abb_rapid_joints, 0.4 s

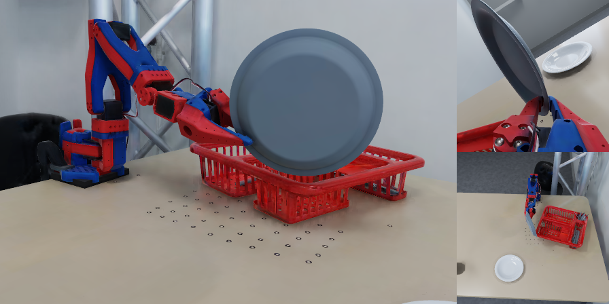R joints 8 -4 44 -30 61, 305 -47 131, 97 -17 -20, -25 -84 -48, 3. Camera 511 -480 219, -47 85 -23, 87 49 5
MoveAbsJ [7.5,-3.8,44.1,-29.6,60.8], vmax, fine, tool0;
g_MoveTo 3.0;

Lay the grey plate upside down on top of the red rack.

MoveAbsJ [-0.8,1.6,38.8,-33.9,91.9], vmax, fine, tool0;
g_MoveTo 0.0;
